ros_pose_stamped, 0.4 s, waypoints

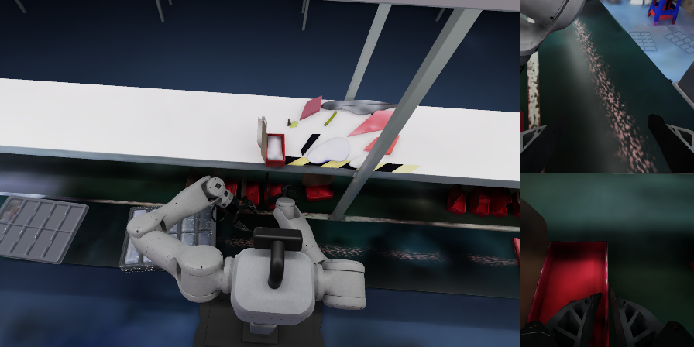R 524 -58 47, 69 0 -72, 0 -100 0, 15. L 316 77 150, -26 -71 -65, -94 34 1, 82. Camera -174 42 1321, 54 2 -84, 7 -100 2
right_pose: {position: {x: 0.5237, y: -0.0582, z: 0.0475}, orientation: {x: -0.928, y: 0.000, z: -0.374, w: 0.001}}
right_gripper: {position: 0.0149}
left_pose: {position: {x: 0.3158, y: 0.0767, z: 0.1497}, orientation: {x: 0.523, y: -0.744, z: 0.237, w: 0.342}}
left_gripper: {position: 0.0818}

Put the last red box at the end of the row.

right_pose: {position: {x: 0.4814, y: -0.0598, z: 0.1153}, orientation: {x: -0.925, y: 0.061, z: -0.374, w: -0.027}}
right_gripper: {position: 0.0264}
left_pose: {position: {x: 0.3159, y: 0.0765, z: 0.1498}, orientation: {x: 0.521, y: -0.744, z: 0.241, w: 0.343}}
left_gripper: {position: 0.0822}
